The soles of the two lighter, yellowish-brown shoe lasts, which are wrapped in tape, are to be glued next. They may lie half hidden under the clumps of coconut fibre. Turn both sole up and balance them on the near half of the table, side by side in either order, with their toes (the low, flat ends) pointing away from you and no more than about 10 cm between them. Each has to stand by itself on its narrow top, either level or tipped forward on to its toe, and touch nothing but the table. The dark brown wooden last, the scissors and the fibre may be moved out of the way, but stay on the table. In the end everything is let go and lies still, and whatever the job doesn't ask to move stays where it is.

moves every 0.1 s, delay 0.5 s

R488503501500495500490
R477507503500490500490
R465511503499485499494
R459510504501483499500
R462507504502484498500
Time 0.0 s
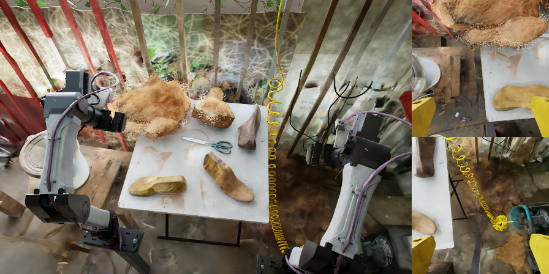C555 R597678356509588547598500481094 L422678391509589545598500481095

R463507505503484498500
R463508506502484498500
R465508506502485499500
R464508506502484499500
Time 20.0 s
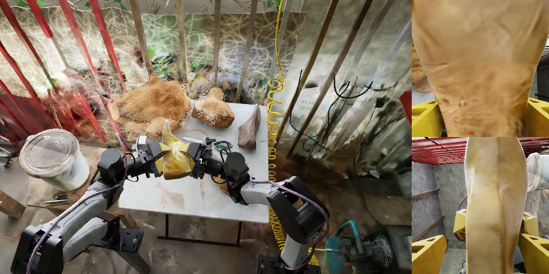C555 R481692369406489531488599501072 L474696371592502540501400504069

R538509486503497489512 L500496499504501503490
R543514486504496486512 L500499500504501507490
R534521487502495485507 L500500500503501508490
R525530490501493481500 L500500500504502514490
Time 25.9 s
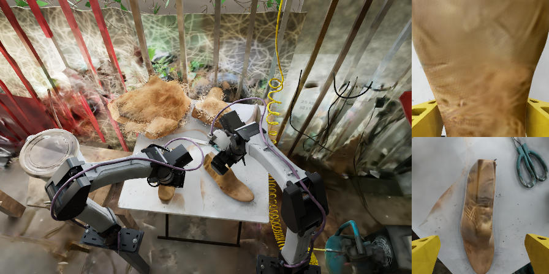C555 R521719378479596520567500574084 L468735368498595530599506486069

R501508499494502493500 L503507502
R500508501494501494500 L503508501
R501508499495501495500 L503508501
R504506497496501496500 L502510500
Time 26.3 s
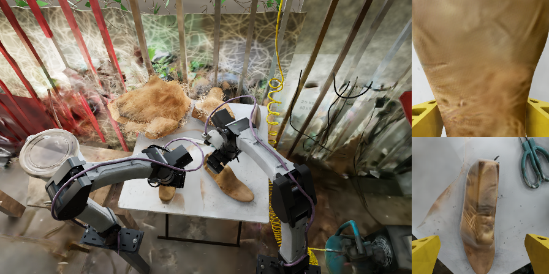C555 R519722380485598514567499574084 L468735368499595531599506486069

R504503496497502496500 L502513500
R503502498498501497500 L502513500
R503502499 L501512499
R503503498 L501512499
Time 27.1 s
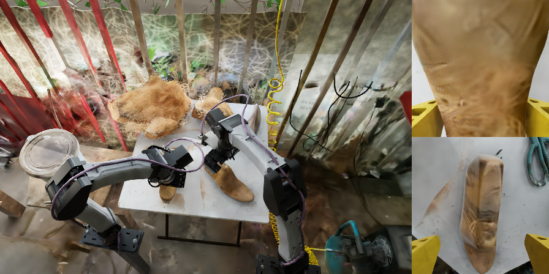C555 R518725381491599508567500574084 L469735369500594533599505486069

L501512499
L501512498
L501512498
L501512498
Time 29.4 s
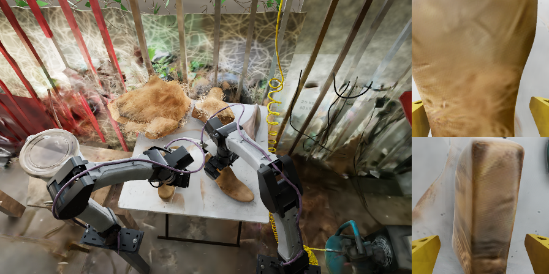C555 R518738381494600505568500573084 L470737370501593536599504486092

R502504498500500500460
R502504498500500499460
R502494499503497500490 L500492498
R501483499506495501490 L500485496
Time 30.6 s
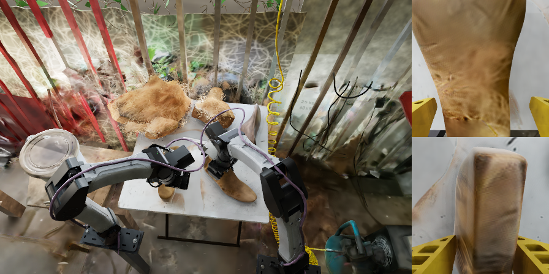C555 R518739379491599512564496577050 L470730366500595531599505484092

R482449509532481511490 L504456497496502474500
R479445512534481513490 L506456497496504473500
R478443516535481514490 L509457496496506473500
R477442516536481514490 L510457495496507472500
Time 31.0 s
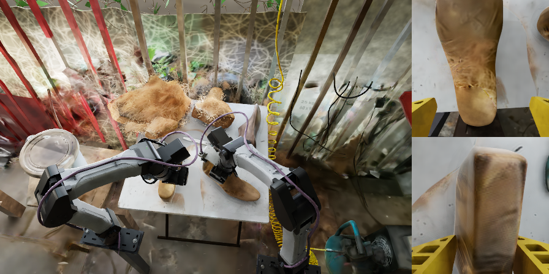C555 R518735375487596523553487584050 L469718363508595530599497484092

R476440516536480514490 L510456495497507471500
R474438515536480515490 L511454495498507470500
R473435516537480516490 L512452494498508470500
R472433515538479517490 L512451494499508470500
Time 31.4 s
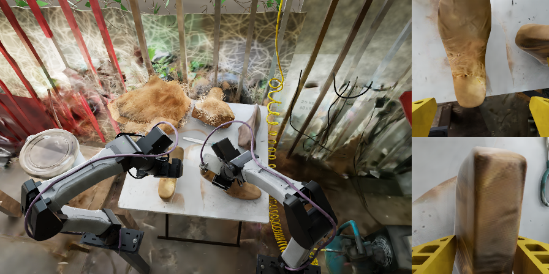C555 R518732370477591535539475589050 L468708362528593525596475487092

R471430514538479518490 L512449494499508469500
R472433516533483517490 L511460494501507477500
R474435519528488515490 L510470494503507484500
R474432518530488516490 L510467495503507482500
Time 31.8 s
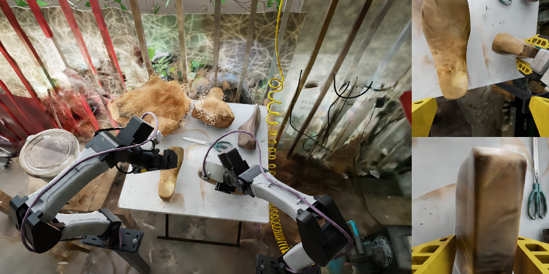C555 R517729368467582546525460588050 L468699362550584519587451489092

R475430514533485517490 L508460496502506477500
R475427509536481519490 L506456498502505476500
R476428512533484518490 L507462497504505481500
R477428516529489517490 L508470496506505486500
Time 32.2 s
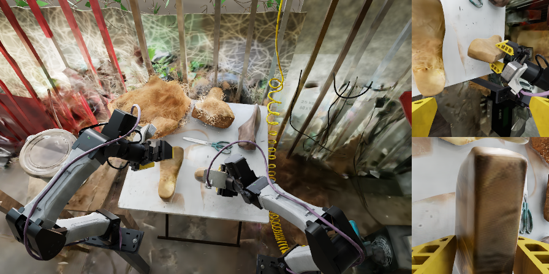C555 R515727366455573552514448584050 L469690362568572514573433491092

R479429519526493516490 L506477497507504490500
R482432519523495515490 L505480499507503492500
R481430514528491516490 L504476500506503489500
R479426510533486518490 L504477501506502490500
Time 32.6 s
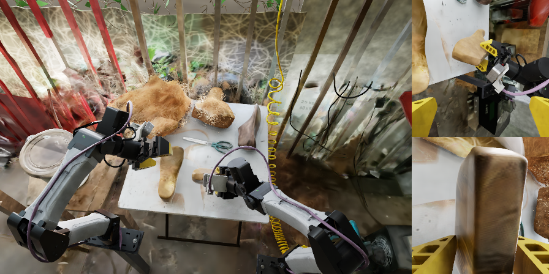C555 R513726364446565554506440579050 L470684361578562510563422494092

R481430511531488517490 L503480501506502492500
R482435508531486517490 L503484500506502494500
R482437505532484516490 L502486501505501495500
R483435502535482517490 L502487501505501496500
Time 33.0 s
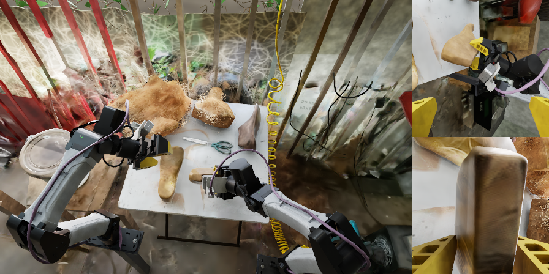C555 R511723365441560554503435576050 L471682360582557508558419492092

R481431500538480517490 L501488501505501496500
R481426499540479518490 L501489501504500497500
R483429501535484517490 L501492501503500498500
R484430499535483517490 L501496501
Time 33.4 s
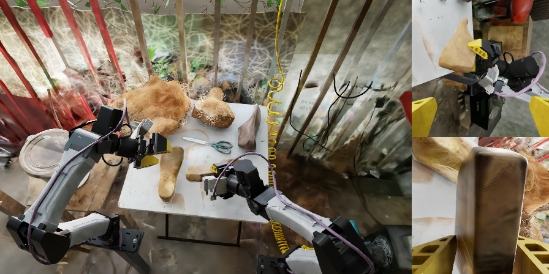C555 R508717364432548555501425566050 L471679360584553508554416491092

R484434497535483516490
R485436494537481516490
R486439493537481516490
R489443494533484514490
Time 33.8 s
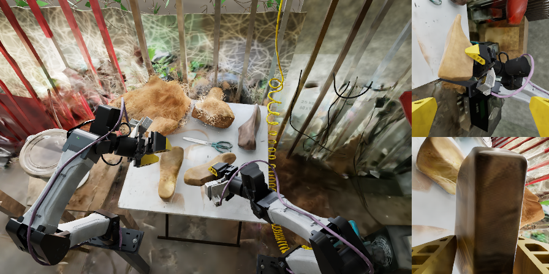C555 R506714362421535550497416553050 L472677360586550509551415488092

R491444493532486514490
R492445493531487513490
R493448493530488513490
R494452494528489511490
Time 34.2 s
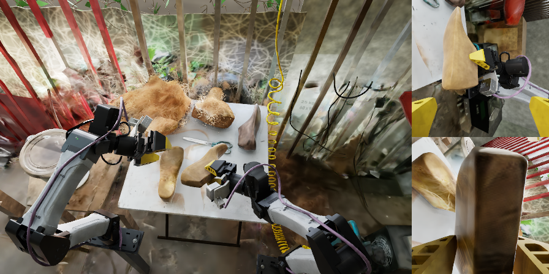C555 R503707361412520543497408538050 L472676360586549510550415487092

R495453494527490511490
R496452494528490511490
R496453496526492511490
R498456498524494510490
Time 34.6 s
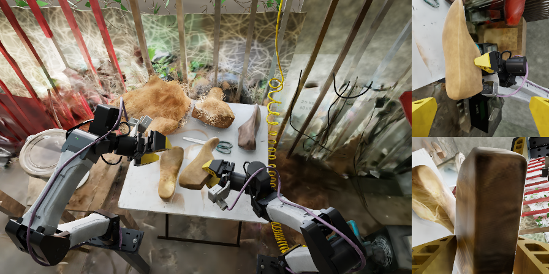C555 R500702359406509533499403525050 L472676360586549510550415487092

R498457500521497510490
R499459502520498509490
R499461503518499509490
R499463504517500508490
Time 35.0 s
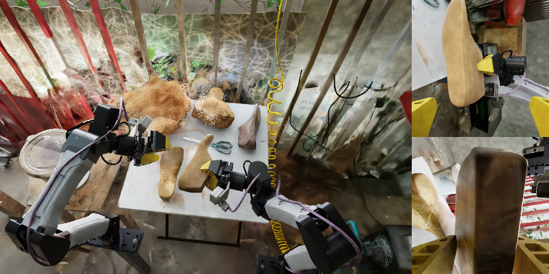C555 R499700357403503525501401516050 L472676361586549510550415487092

R500464504516500508490
R500469503514500507490
R501478501510501505490
R501488500506501503490
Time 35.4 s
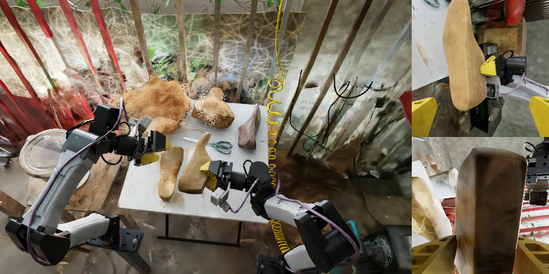C555 R498698356402500521503401511050 L472676361586550510550415487092

R501495499503501501490
R500497500
hold
hold
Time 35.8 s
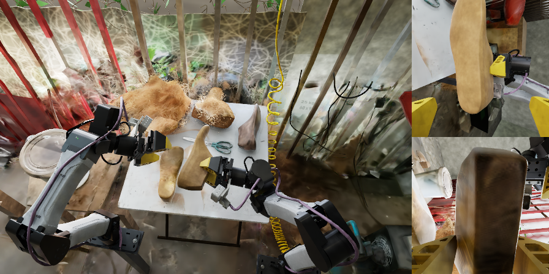C555 R498691357402493520508400501050 L472676361586550510550415487092

hold
L506502508499500496500
L512504516497499491500
L521507526495500484500
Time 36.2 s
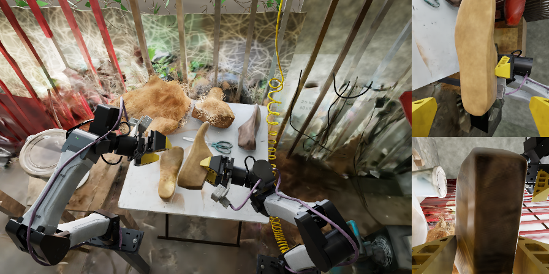C555 R498689357402490519509400497050 L472676361586550510550415487092

L527510531493501479500
L527507528493503476500
L524502523495505475500
L519499512496508475500
R500502500 L515500505497510476500
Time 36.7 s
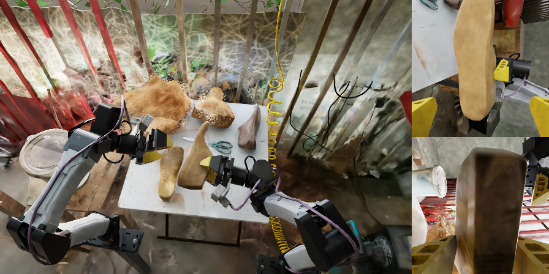C555 R498689357402490520509401496050 L474677363588547510548413489092

L511503496497512479500
L508504491497514481500
L507503485498514483500
L507505480499515485500
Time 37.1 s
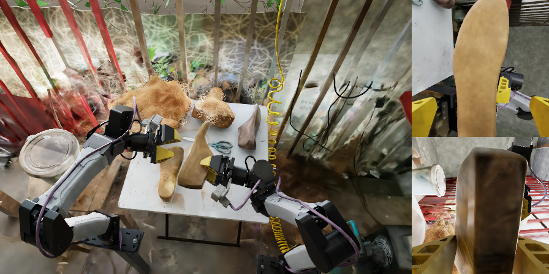C555 R498689357403490520510401496050 L481684371595531506531405500092

L511502479501512489500
L513497480503510492500
L514494483504508494500
L510497488503505496500
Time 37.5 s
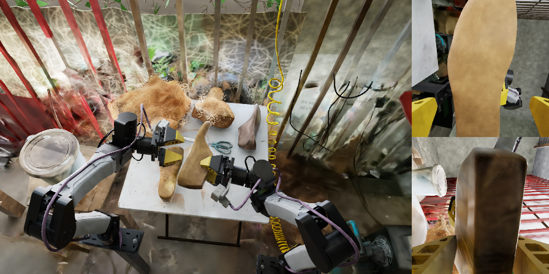C555 R498689357403490520509400497050 L484690371599513496513401507092

L508502492501503497500
L508504494
L508504495
L509504495
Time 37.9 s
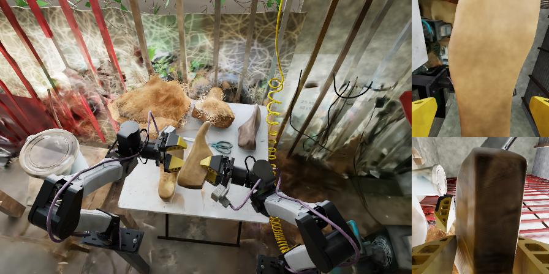C555 R498689357403490520509400497050 L488692367599503486505400508092

L509504497
L507505498
L504504499
L502503500
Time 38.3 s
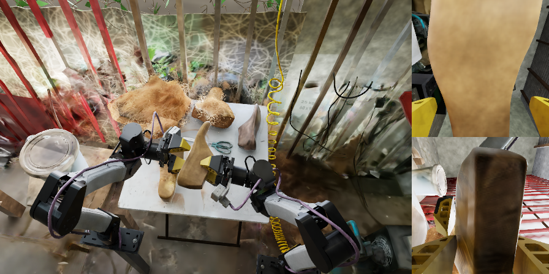C555 R498689357403490520509400497050 L491691365598501481502400507092

L501503499
L501503499
L501503499
L501503499
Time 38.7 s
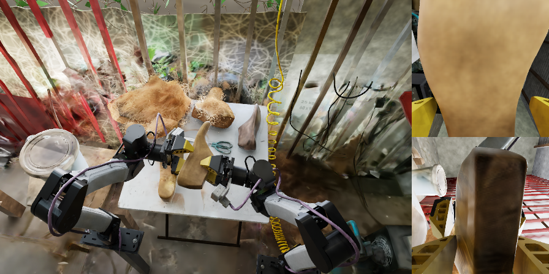C555 R498689357403490520509400497050 L493691364598500481502400507092

L500504499
L500503499
hold
hold
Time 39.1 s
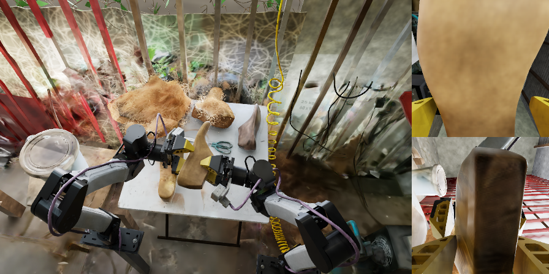C555 R498689357403490520509400497050 L494691364598500481501400506092

hold
L500500500499500501460
L500500500499500501460
L500500500500500501460
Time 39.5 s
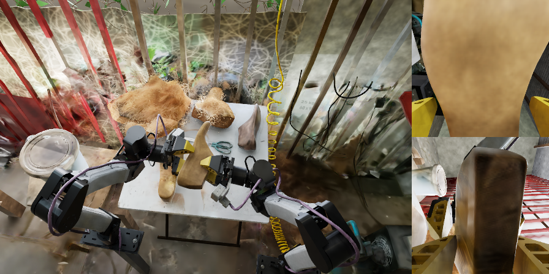C555 R498689357403490520509400497050 L494692364598500482501400507092

L500500500500500500460
L500500500500500500460
L500500500500500500460
R500501500500499500524
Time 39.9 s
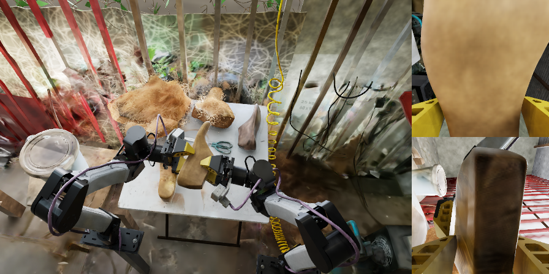C555 R498689357403490520509400497050 L494692364598500482501400507071

R500501500500499500524
R500501500500499500521
R499507500496499499500 L500496500
R499507501496499499500 L500496499
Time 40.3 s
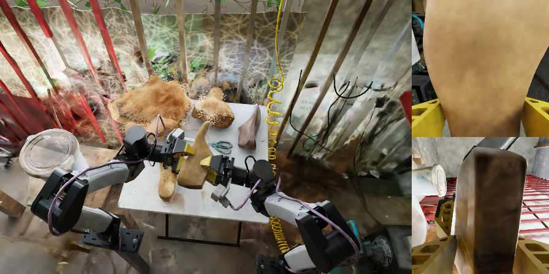C555 R498689357403490520509400496050 L494692364598500482502400507068

R499507501497499499500 L500496500
R512508498494501499500 L500496500
R525509495491503500500 L500496500
R538511493488505501500 L500498500503500502490
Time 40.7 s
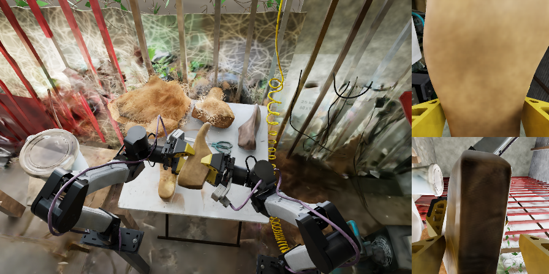C555 R499687357403488520511401493073 L494693364598501482503400509068

R544513491485506501500 L500500500504500505490
R538518491482505500500 L501500500504499506490
R536516494478507501500 L501498500506499509490
R535520496472508502500 L501496500509499510490
R534526501464509502500 L501493500511500512490
R532530505459510503500 L501495499512500514490
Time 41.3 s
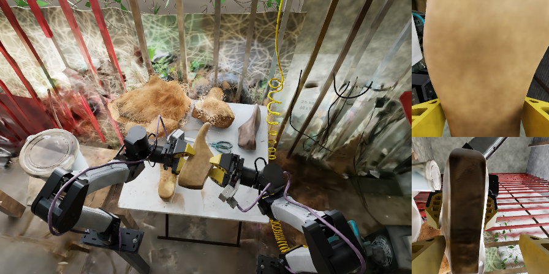C555 R507686356404486524513401494073 L494694364598503483504401509068

R530533507456510503500 L500499497511500518490
R530535508455511504500 L499502496511500520490
R526536509457510504500 L499503496511500521490
R521534509460508505500 L499504497510500521490
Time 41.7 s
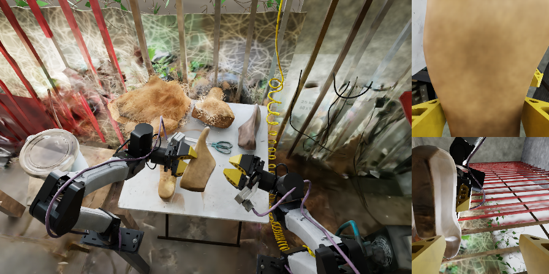C555 R520679353408482534518402495073 L494699365598515485517402510068

R512534508466505504500 L499506498509500521490
R506535507472502503500 L499506499508500522490
R502533505477500502500 L499506500508499522490
R501529505481500501500 L500504501509499521490
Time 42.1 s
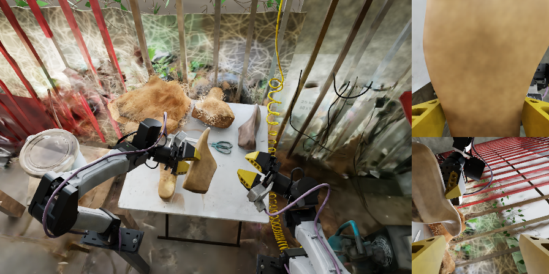C555 R531677354414486548523403512073 L495702365593536489536407502068

R501527504483500501500 L500503502509498520490
R500525504484500501500 L500502504509498520490
R500523503486500501500 L500502505509497520490
R500519502488500501500 L500501505509497521490
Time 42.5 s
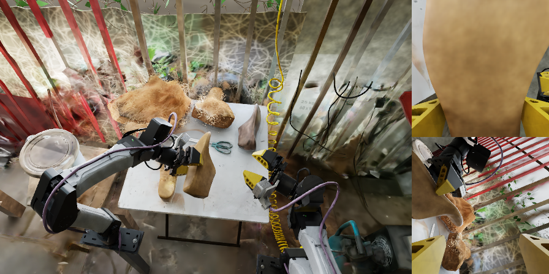C555 R535679355417491555527407526073 L495708365580559494559419495068

R500515501491500500500 L499501505509496521490
R500512500494500500500 L499502505508495521490
R501507500496501500500 L497503506508494521490
R501504500 L496503506508493522490
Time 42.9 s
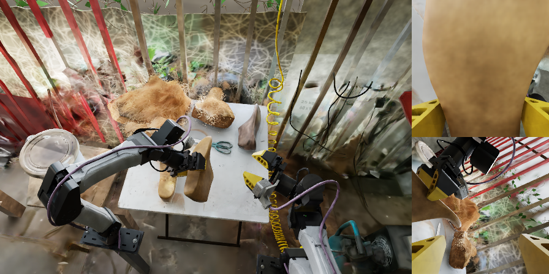C555 R535681355417494555527409531073 L495713364563577499577437490068

R500503500 L495504506508493523490
R500502501 L494503506508493523490
L493504506508493523490
L490505506509492524490
